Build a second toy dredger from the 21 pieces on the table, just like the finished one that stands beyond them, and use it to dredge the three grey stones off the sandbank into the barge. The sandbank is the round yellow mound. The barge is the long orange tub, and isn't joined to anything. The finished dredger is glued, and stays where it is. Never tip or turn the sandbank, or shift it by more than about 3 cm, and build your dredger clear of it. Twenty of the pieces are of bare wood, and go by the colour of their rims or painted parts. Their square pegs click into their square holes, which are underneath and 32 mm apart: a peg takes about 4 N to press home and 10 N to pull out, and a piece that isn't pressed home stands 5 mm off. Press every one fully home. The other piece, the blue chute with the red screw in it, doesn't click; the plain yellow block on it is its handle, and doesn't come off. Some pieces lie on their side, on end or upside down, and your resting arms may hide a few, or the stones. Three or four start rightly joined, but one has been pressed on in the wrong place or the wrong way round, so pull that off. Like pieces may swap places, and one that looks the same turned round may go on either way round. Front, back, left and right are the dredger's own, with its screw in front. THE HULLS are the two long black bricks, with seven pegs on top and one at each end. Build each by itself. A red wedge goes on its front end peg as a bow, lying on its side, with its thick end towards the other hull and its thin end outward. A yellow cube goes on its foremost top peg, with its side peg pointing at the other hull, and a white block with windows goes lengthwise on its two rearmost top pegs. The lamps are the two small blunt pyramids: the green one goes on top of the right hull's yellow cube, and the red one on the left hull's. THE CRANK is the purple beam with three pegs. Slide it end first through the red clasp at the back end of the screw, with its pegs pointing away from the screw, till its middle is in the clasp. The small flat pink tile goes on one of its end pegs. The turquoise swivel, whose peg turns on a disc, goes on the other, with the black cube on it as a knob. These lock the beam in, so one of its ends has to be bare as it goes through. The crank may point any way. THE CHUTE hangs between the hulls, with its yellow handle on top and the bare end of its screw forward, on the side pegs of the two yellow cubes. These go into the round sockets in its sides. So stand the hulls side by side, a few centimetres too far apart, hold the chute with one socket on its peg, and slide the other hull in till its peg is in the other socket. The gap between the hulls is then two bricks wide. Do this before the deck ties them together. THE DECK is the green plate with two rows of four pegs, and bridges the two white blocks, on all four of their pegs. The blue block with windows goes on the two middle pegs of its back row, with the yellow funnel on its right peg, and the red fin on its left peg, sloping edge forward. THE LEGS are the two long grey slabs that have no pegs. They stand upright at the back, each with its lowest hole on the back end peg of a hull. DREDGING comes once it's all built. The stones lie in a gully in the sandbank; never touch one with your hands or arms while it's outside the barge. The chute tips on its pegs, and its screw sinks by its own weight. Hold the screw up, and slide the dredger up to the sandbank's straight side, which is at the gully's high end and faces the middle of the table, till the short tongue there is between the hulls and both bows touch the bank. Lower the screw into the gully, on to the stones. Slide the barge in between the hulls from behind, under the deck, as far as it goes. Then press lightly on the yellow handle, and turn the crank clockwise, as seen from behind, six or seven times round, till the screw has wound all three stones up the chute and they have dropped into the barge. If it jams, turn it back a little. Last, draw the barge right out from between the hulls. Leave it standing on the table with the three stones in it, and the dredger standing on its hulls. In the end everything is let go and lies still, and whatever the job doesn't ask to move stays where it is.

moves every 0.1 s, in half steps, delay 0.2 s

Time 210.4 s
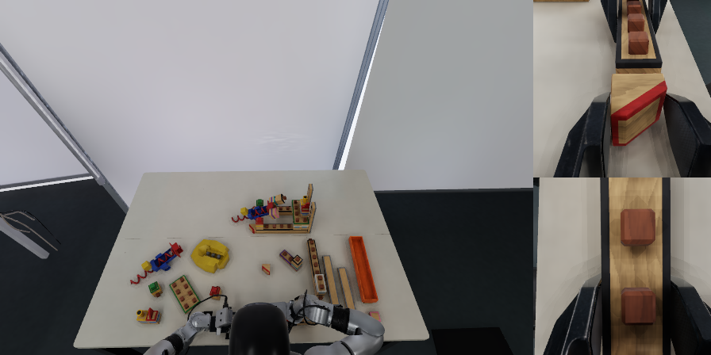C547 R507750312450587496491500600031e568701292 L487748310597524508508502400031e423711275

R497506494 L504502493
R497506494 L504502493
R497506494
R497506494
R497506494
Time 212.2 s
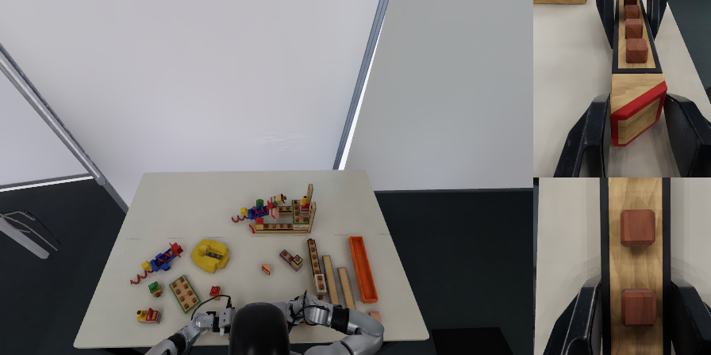C547 R507750311450587496491499600031e568701292 L490748310597523507507501400031e424712275

R501508493496502499490 L506494500
R503508491 L506494500500502497490
R501508493 L503498500501500499490
R504508496496502499490 L499502501500500500490
R506508497497504497490 L494504503500498503490
R507508499 L490508504499498504490
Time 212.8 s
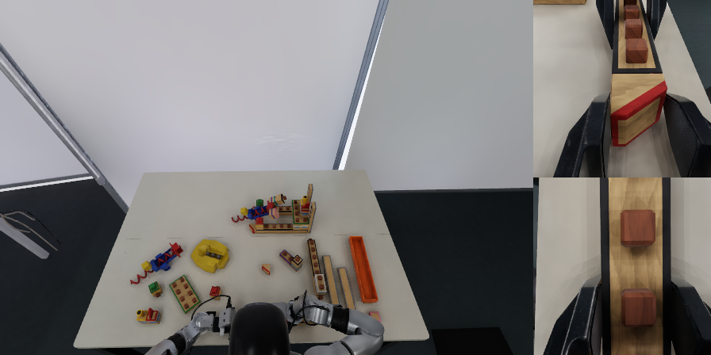C547 R507750311450587496491499600031e568701292 L490748310597523507507501400031e424712275

R510508499499504496490 L487510504497498506490
R510510499499504496490 L487510504497498506490
R510510499499504496490 L489508503497498506490
R508508500497504497490 L489508503497498506490
R508508497496504496490 L489508503499498504490
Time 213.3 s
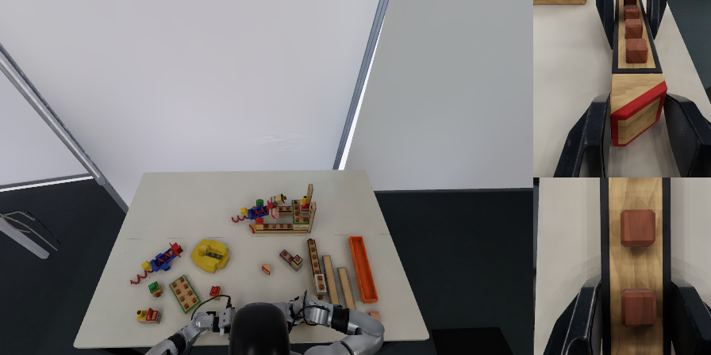C547 R507750311450587496491499600031e568700292 L490748309597523507507501400031e424712275

R510508499496504496490 L490510504499496504490
R510508499496504496490 L490510504499496504490
R508508500 L490508504499496504490
R508508500499504496490 L490508504
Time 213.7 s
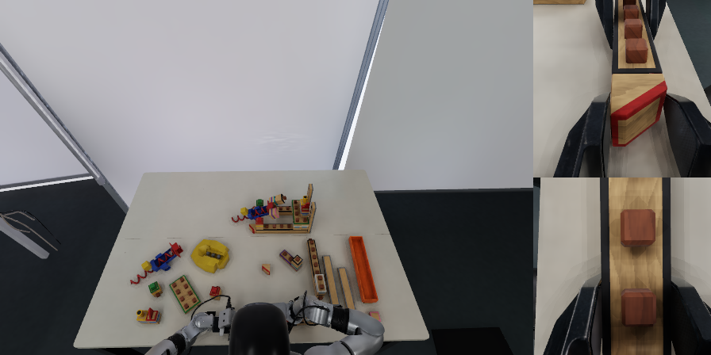C547 R507750311450586496490499600031e568700292 L489748309597523507507501400031e424712275

R510508499499504496490 L492508506
R510508499499504496490 L492508506
R510508499499504496490 L493506504
R510508499496504496490 L494506503
R510508499496504496490 L493506504
R510508499496504496490 L493506504
R510508499499504496490 L493506504
R510508499499504496490 L494506503
R510508499497504494490 L493506504
R510508499496504496490 L494506503
R510508499496504496490 L493506504
R511508500497504494490 L493506504
R510508499497504494490 L494506503
R507506499497504497490 L501502501499500501490
R503506497497502497490 L507500501500500497490
R506506497 L507502501499500499517
R506506497 L504502501500500500517
R506506497 L507496501501500499512
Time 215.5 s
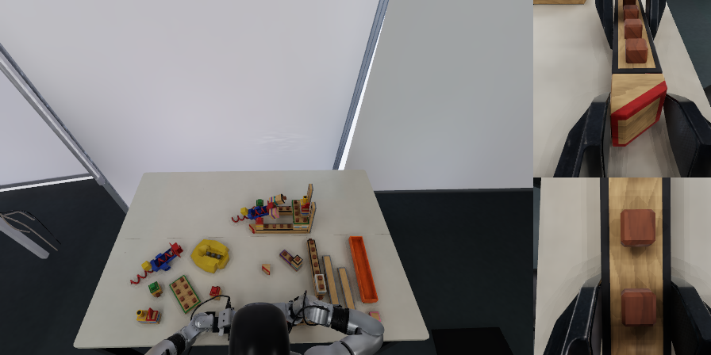C547 R507750311450586496490499600031e568701292 L489748309597524507507501400033e424712275

R506506497 L510490501504500496500
R506506497 L510490501503500494500
R506506497 L511490503503500494500
R506506497 L509490503
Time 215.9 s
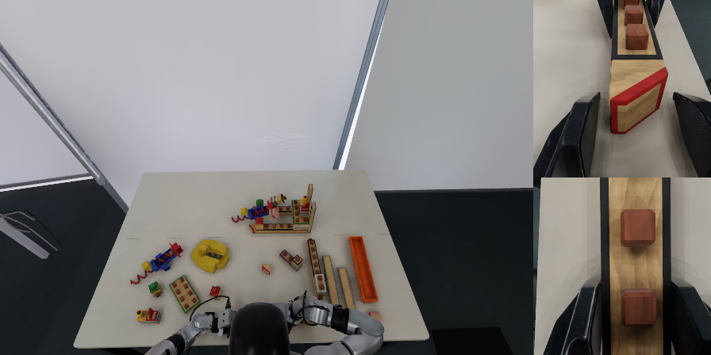C547 R507750311450586496490499600031e568701293 L488750309596526506507500400047e424712275

R506506497 L487486502503500497509
R506506497 L465482499503502497509
R506506497 L441474503504508510505
R506506497 L429464512509512520500
